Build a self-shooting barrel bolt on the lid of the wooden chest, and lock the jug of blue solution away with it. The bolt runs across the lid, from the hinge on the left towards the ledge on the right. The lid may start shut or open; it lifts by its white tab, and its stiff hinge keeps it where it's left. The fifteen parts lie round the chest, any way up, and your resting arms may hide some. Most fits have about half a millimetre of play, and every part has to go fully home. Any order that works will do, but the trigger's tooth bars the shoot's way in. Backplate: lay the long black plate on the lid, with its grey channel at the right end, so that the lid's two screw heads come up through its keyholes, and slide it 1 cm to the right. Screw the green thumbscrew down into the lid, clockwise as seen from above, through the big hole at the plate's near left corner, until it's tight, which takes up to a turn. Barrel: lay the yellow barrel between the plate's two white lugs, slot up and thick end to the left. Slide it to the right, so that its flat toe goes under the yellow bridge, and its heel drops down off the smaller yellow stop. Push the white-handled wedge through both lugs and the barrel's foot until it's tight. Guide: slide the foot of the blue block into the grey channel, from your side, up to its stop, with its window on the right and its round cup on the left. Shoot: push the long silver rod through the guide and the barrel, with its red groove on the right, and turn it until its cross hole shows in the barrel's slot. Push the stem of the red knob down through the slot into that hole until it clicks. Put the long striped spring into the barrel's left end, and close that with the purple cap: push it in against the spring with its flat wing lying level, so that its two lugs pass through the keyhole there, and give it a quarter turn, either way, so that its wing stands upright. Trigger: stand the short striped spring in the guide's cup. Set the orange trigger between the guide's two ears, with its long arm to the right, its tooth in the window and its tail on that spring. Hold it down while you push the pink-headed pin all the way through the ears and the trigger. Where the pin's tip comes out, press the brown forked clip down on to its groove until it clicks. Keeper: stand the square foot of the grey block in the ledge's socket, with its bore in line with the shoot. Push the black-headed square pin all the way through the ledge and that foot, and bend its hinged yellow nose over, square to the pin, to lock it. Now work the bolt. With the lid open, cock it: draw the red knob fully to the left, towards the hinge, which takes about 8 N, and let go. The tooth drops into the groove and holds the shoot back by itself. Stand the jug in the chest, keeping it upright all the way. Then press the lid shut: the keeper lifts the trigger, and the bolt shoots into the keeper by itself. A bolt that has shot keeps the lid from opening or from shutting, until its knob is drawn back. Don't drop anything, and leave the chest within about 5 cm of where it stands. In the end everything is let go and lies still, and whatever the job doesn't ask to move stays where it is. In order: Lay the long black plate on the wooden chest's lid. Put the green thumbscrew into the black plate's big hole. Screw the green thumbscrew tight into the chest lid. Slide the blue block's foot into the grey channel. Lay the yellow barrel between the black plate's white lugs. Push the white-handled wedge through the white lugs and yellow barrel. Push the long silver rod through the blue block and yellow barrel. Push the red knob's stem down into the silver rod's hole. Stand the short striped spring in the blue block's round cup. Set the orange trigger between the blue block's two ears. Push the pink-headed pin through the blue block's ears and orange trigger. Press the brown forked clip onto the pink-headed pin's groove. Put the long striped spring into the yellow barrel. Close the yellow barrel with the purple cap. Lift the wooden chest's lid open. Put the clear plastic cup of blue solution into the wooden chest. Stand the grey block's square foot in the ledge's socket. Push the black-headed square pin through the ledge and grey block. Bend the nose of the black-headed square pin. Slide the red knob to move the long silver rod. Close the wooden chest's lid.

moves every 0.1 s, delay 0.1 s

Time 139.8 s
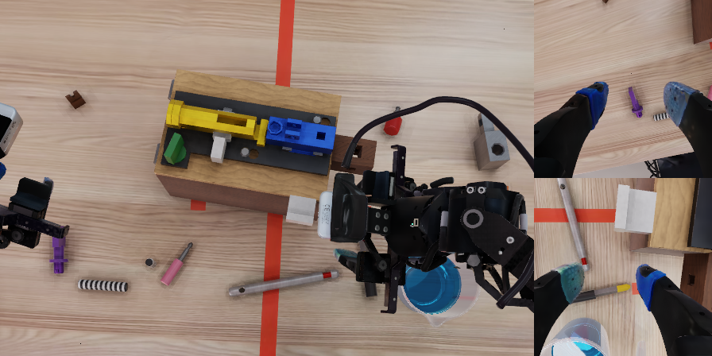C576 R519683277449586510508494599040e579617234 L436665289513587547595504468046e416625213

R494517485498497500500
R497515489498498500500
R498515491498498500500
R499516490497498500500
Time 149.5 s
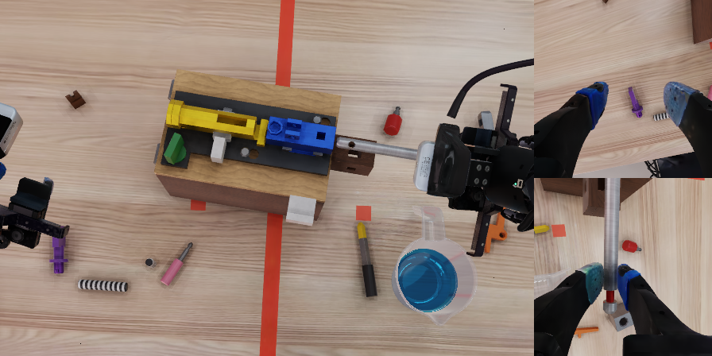C576 R543670298457581540516463591012e585608229 L436665289513587547595504468046e416625213

R494498502501500502490
R493498502
R491499502
R491499501
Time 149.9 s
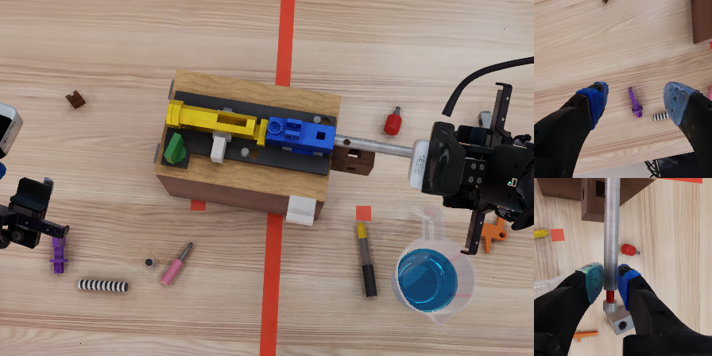C576 R541670298456580541517462591012e585609230 L436665289513587547595504468046e416625213

R490499502
R491499502
R491498502
R492499502
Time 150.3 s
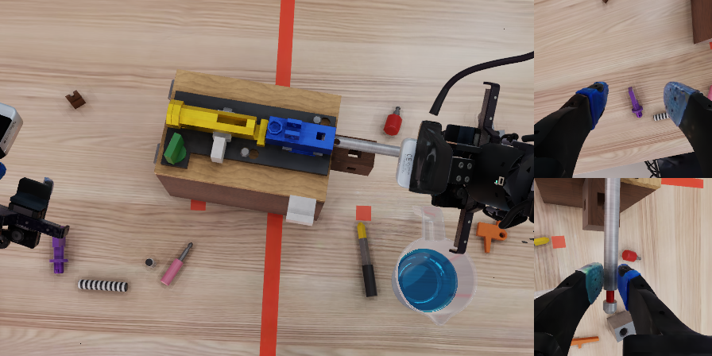C576 R538670298456580541517463591012e584610231 L436665289513587547595504468046e416625213

R491499502
R491499502
R491499501
R491499501
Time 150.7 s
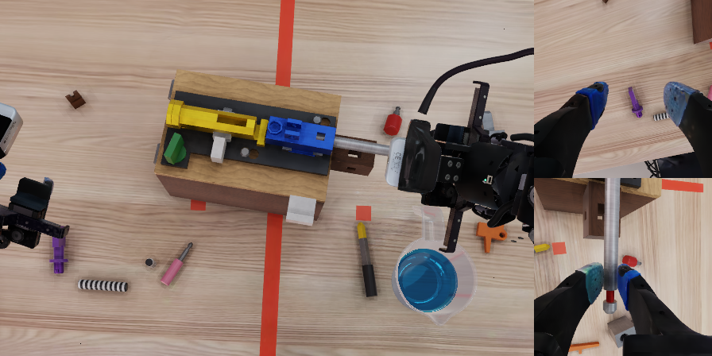C576 R536670299456580541517463591012e584611232 L436665289513587547595504468046e416625213

R492499501
R492499501
R491500501
R491499501
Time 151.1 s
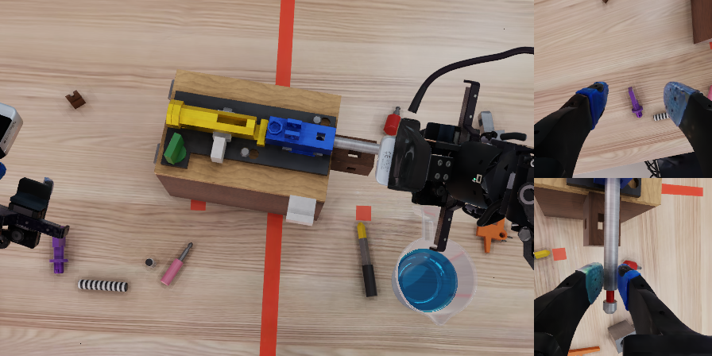C576 R533670299456580541517463591012e583612233 L436665289513587547595504468046e416625213

R491499501
R491499502
R492499502
R492499501
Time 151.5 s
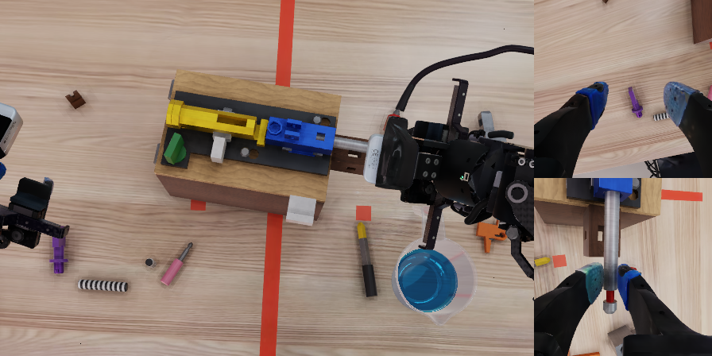C576 R531670300456580541517463591012e582613234 L436665289513587547595504468046e416625213

R492499502
R492499502
R492499502
R491499502
